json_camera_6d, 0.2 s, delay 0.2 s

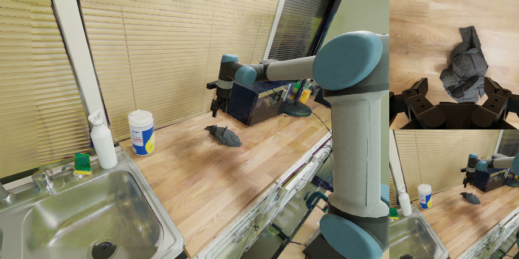R 135 -87 954, -9 83 55, 69 -35 64, 85. Camera 602, 8 -83 -55
{"arm": {"position": [0.135, -0.087, 0.954], "rotation": [-0.720, -0.437, 0.539, 0.688, -0.350, 0.636], "gripper": 0.085}}

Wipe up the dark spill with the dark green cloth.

{"done": true}
